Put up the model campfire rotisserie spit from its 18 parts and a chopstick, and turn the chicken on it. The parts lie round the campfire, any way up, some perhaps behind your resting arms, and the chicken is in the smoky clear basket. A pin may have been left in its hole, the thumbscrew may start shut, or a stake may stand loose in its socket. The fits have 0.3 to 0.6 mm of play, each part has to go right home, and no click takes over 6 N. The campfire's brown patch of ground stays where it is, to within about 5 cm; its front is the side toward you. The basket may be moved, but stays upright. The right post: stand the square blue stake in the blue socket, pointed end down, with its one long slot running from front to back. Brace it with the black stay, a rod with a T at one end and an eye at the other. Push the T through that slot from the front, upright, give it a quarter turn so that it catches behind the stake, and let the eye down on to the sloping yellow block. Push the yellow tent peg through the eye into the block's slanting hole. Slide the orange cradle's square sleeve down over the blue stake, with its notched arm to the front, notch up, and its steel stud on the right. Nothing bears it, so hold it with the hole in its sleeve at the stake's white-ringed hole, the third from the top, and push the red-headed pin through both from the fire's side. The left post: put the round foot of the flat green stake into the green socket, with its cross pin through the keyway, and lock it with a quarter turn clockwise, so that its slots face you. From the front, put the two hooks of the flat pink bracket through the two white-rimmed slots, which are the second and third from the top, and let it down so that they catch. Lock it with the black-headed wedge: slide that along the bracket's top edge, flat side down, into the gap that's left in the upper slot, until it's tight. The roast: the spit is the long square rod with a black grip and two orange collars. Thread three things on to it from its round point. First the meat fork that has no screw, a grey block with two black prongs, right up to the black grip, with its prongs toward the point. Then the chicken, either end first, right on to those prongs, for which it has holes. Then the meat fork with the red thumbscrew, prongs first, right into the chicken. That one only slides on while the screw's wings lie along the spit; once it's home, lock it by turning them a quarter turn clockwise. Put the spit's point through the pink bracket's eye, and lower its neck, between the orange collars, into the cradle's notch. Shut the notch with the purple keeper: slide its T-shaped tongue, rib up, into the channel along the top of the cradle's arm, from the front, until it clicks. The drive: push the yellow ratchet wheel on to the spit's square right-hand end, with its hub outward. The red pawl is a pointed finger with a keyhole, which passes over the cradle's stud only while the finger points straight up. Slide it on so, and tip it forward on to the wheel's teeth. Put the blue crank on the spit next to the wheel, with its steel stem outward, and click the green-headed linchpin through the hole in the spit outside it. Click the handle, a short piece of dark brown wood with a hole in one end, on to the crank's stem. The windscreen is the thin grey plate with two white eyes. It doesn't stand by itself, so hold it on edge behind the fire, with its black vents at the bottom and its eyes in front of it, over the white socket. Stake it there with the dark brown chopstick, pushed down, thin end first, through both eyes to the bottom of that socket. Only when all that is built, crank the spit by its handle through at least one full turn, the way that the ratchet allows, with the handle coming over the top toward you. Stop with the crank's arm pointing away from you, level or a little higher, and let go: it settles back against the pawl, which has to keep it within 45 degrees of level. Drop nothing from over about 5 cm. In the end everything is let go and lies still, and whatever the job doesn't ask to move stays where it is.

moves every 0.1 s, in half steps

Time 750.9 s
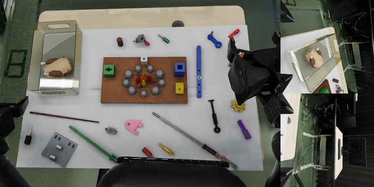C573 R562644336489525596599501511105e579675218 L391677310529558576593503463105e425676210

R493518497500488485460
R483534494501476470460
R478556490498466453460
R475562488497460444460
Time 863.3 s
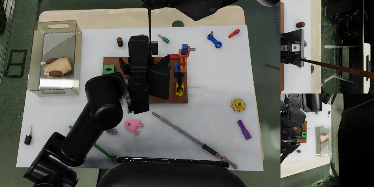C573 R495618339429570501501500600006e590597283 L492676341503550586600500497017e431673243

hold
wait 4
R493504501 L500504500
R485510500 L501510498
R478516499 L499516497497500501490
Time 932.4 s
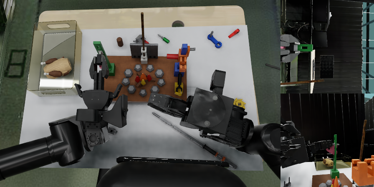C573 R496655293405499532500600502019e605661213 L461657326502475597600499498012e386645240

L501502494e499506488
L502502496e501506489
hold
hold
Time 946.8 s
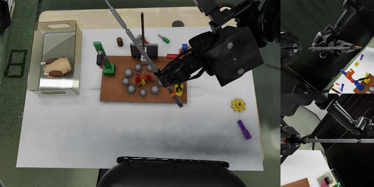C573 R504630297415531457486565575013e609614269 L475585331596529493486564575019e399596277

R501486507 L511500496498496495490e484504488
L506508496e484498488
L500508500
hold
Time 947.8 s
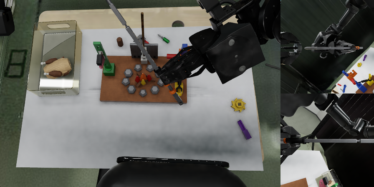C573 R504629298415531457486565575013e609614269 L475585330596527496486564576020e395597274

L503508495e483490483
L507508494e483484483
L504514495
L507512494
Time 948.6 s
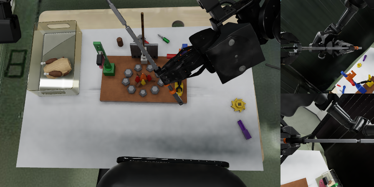C573 R504629298415531457486565575013e609614269 L477588328596526496486564576020e391595270

L505510494
L508512493
L510516489
L510518487e490498489
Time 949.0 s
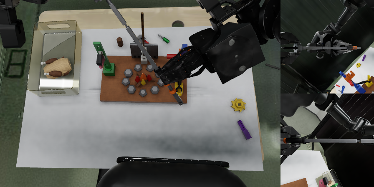C573 R504629298415531457486565575013e609614269 L479590326596526496486564576020e390597268

L510516489e490496489
L511516490
L511516490
L510516489
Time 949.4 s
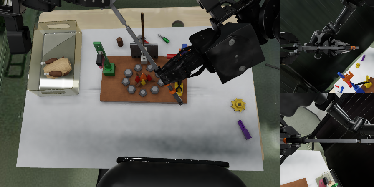C573 R504629298415531457486565575013e609614269 L481593324596526496486564576020e388597267

L507514490
L504508495
L502504496
hold
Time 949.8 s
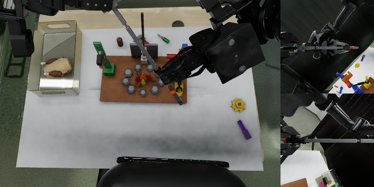C573 R504629298415531457486565575013e609614269 L481594323596526496486564576020e387598266

hold
L513518486
L524534476
L530544468
L530544468
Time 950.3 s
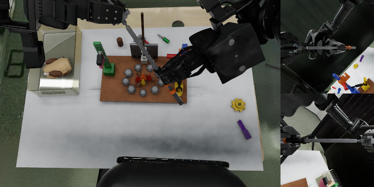C573 R504629298415531457486565575013e609614269 L486600319596526496486564576020e385601264

L531544466
L531544466
L531544466
L531544466
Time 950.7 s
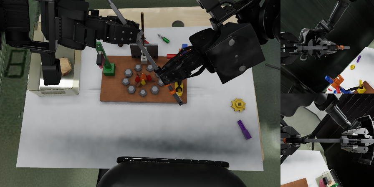C573 R504629298415531457486565575013e609614269 L492608313596526496485564576020e383605261

L531544466
L531544466
L528540469
L524536472e503526499
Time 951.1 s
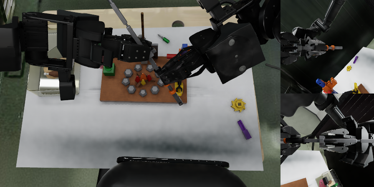C573 R504629298415531457486565575013e609614269 L498616307596526496485564576020e382609260

L519528478e502522501
L517522482
L514520484
L513518486
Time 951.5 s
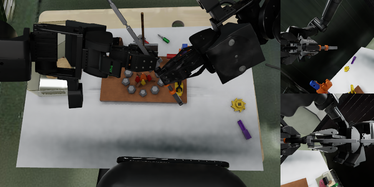C573 R504629298415531457486565575013e609614269 L501621304596526496486564576020e382612259

L510512489
L508508493
L504504495
L502500496
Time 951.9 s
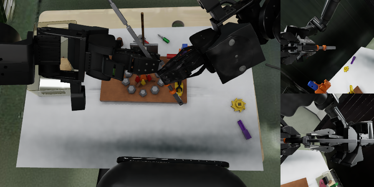C573 R504629298415531457486565575013e609614269 L502622304596526496485564576020e382612259

hold
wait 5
L501500498500502500540
L501500498500502500540
L500500504500500500540
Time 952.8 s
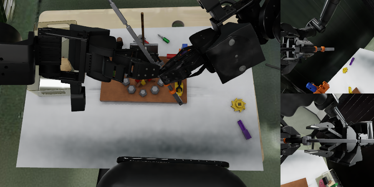C573 R504629298415531457486565575013e609614269 L502622302596526494487564575053e383613259

L499500506500498500540
L498500508500498500532
L497500507502498501520
L497498507502498501507
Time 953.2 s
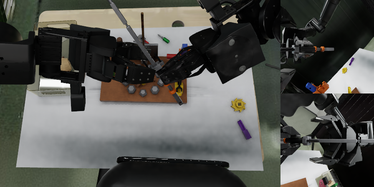C573 R504629298415531457486565575013e609614269 L502622302596527494487564575091e382612259

L498498508
L498498508
L498500508
L498500508
L498500508
L498500508
L478492510
L460486510503496499500
L439486513500492500500
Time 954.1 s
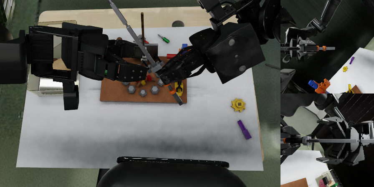C573 R504629298415531457486565575013e609614269 L497620303596526496486564575091e380611256

L431492510496492500500
L419520522479478502500
L412546532468462503500
L412568534455452506500
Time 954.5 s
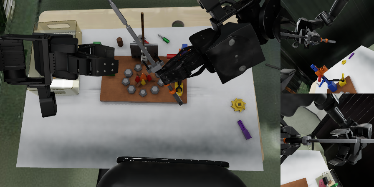C573 R504629298415531457486565575013e609614269 L480625308595528510471576559091e374609244

L420568531449450505500
L425564529449448505500
L429562529449446505500
L435558525447446504500
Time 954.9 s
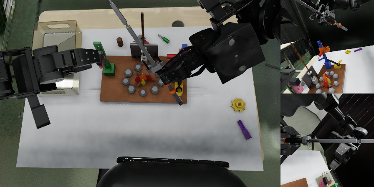C573 R504629298415531457486565575013e609614269 L465638315586540533454588513091e370606231

L437556522447446504500
L440554521449446505500
L441554519449448505500
L443552518449448505500
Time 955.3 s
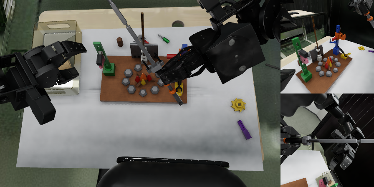C573 R504629298415531457486565575013e609614269 L452649320568558545457581461091e369604225

L442550520449446505500
L443548518450448503500
L442546520450448503500
L443546524451448506500
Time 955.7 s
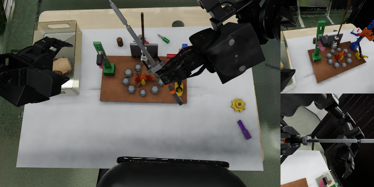C573 R504629298415531457486565575013e609614269 L440660324548577542478557420091e370605227

L442546526451446506500
L434550529452446504500
L428552531450446503500
L421556532452446504500e527550570
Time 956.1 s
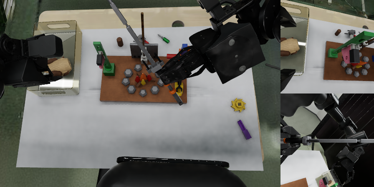C573 R504629298415531457486565575013e609614269 L426671329531592525512522403091e373611240

L420560534454448505500e533554571
L429556529463458503500
L437548526474468503500
L462524515488482501500
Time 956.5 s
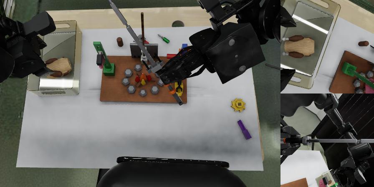C573 R504629298415531457486565575013e609614269 L413682334524597510536500407091e378618251

L487508505496494500500
hold
hold
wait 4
L500516500
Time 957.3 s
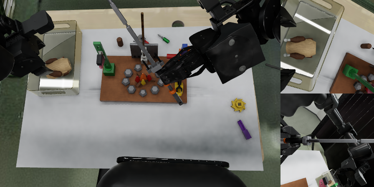C573 R504629298415531457486565575013e609614269 L412682335524597509538500407091e379619251

L502534501
L505552498
L507560499
L507558499
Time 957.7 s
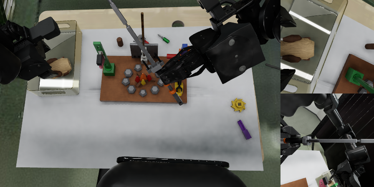C573 R504629298415531457486565575013e609614269 L414692335524597510538500407091e380622252

L507554499
L504544500
L505538498
L503528499
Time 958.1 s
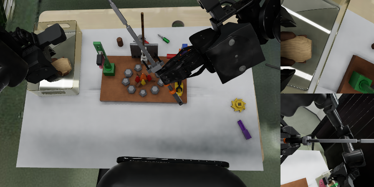C573 R504629298415531457486565575013e609614269 L415700336524597509538500407091e382625253

L503522499
L500512500
L501506498
hold
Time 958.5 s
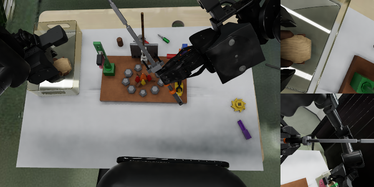C573 R504629298415531457486565575013e609614269 L415702336524597509538499407091e382626253

hold
L501502498500500500460
L501502498500500500460
L501500498500500500460
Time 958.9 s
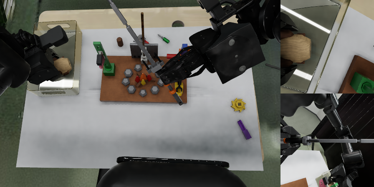C573 R504629298415531457486565575013e609614269 L415702336524597509538499407075e382626253

L500500500500500500460
L500500500500502500460
L500500500500500500460
hold
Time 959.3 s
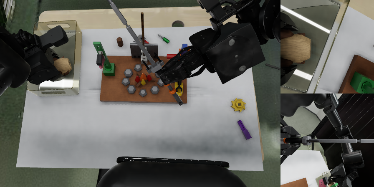C573 R504629298415531457486565575013e609614269 L415702336524597509537499407075e382626253

hold
hold
hold
R511502501508510493490 L500480500
R523504502514522484490 L499460502
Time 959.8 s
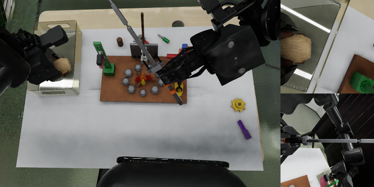C573 R505630298414536463492563577013e611613267 L415700335524597508538499407075e382625253

R533500500521530479490 L498436504
R533500500527534475490 L497426505
R532498497529536471490 L504418506506502501490
R532498497529536471490 L508414506506504501490
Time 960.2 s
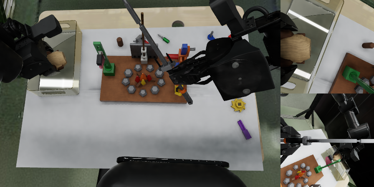C573 R511631299417556493525547585013e619608259 L416686335524597509537500407075e380620253

R532500497529536471490 L530404507516514503490
R531500499530538472490 L549394509526520505490
R530502496529536471490 L569386508537532506490
R531502495526534472490 L575382508545540508490e488488479
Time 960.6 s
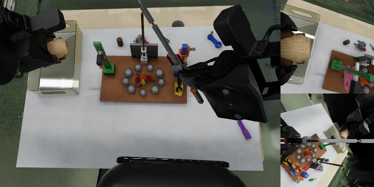C573 R518632300434570528556521580013e624602251 L426665337523594524520520404075e378615250

R529500496521528479490 L578384507550544510490e487492476
R527500495517522483490 L580390504553548509490
R515500496509512491490 L574394501555550510490
R502500496 L570396501556548513490
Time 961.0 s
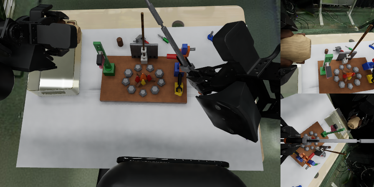C573 R522632299445573542567508574013e625600248 L442643338529582550486555418075e375612245

L569398503556548513490
L569398503556548513490
L564398505557548511490
L565400503557548511490
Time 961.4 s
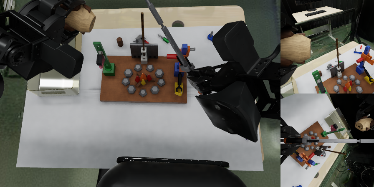C573 R522632299446573542567508574013e625600248 L457623339545560566457579457075e374610243

L564398505554546512490e505508513
L566394504554546512490e514514531
L570388506553546509490
L572388507553544509490
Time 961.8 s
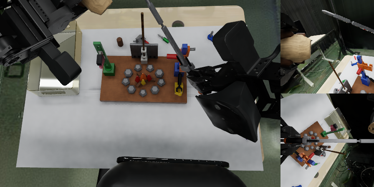C573 R522632299446573542567507574013e625600248 L472602339564538566444582507075e377611249

L572386507548538507490
L568390505540534508490
L560416499531524505490
L546446495521514503490e534500545
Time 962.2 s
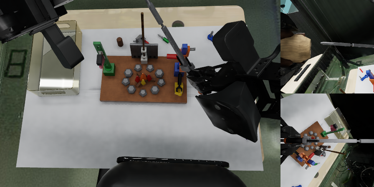C573 R522632299446573542567507574013e625600248 L486584339577526559445573540075e384611262

L534482489511510501490e520510524
L521498488504504500490
L510504493
L504500495
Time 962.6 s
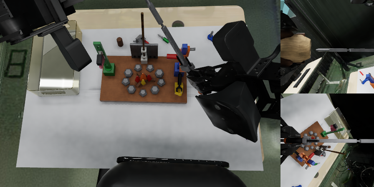C573 R522632299446573542567507574013e625600248 L490583337578524557446572544075e387612265

hold
hold
L500506500
L502512501496500500490
L503512497
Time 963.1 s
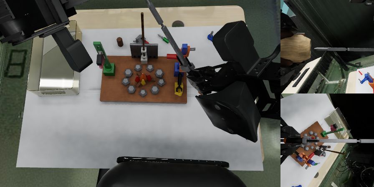C573 R522632299446573542567507574013e625600248 L490585337578525557446572543075e387612265

L503508497
L505506494
L505506494
L503508495
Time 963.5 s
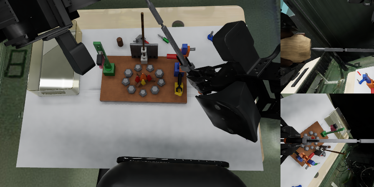C573 R522632299446573542567507574013e625600248 L492586336578525557446573542075e387613264

L503508495
L504508495
L504506495
L504508495
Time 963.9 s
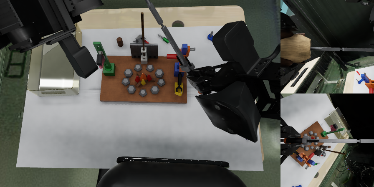C573 R522632299446573542567507574013e625600248 L492587335578525557446573542075e386614264

L505508494
L506510492
L507512490
L510514489
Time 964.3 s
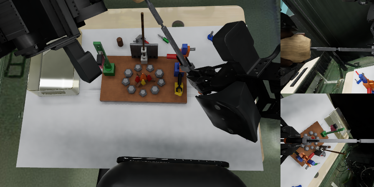C573 R522632299446573542567507574013e625600248 L494589333578525557446573542075e386615263

L510516489
L510516489
L510514489
L510512489
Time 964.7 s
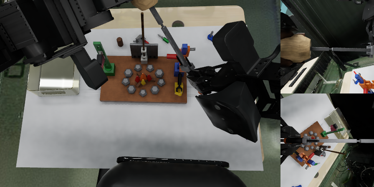C573 R522632299446573542567507574013e625600248 L496592331578525557446573542075e386616263

L506510492
L503506495
hold
hold
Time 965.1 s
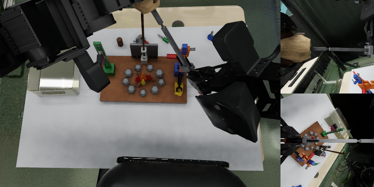C573 R521632299446573542567507574013e625600248 L497593331578525557446573542075e386617263

hold
L509512491502498501490
L516524479
L524532472
L523532473
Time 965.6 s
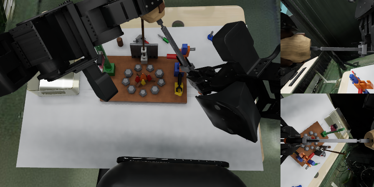C573 R521632299446573542567507574013e625600248 L499597327577525558445572542075e386619262

L525534474
L526534472
L526534472
L526534472
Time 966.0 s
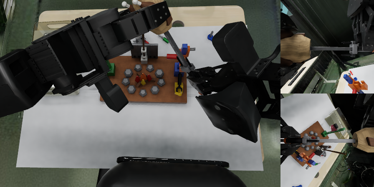C573 R522633299446573542567507574013e625600248 L503602324577524560445572542076e386622261

L532542464
R499496502 L533542462
L527534471
L527536471
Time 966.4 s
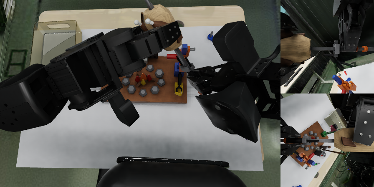C573 R522632299446572542567507574013e625600248 L508610318577524559445572542076e388627262

L526536472
L527536471
L523532475e515532500
L519526478e515530500
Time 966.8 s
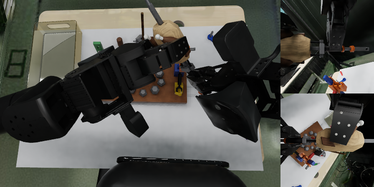C573 R522632299446573542567507574013e625600248 L513615314577525558445572543076e391632262

L515520483
L514520484
L513516486
L510514487
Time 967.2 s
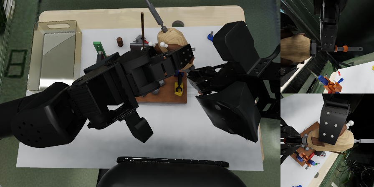C573 R522632299446573542567507574013e625600248 L515618312578525558445572542076e392635262

L505506494
L501502498
hold
hold
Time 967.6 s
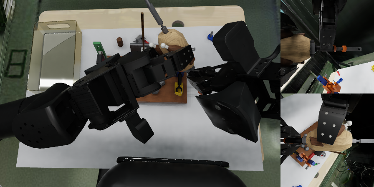C573 R522632299446573542567507574013e625600248 L515619311578525558445572542076e392635262

hold
hold
L501500498502502501515
L501500498502500501515
L500500500500500500514
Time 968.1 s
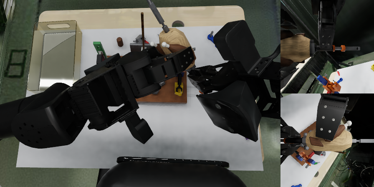C573 R522632300446572543568507573013e626600248 L515619311578525558445572543087e392635261

R498500495 L502500501500500500505
R498500495
R497500497
R495500496
R495500496
R497500497
R497500497 L485494491
R497500497 L468488479499498497500
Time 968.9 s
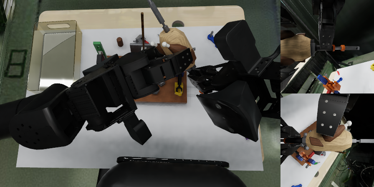C573 R522632300446573543568507573013e626600248 L513618310578525558445572543090e390633259

R497500497 L453482469
R497500497 L446482464
R497500497 L431472481497496492500
R497500497 L421468499493492486500
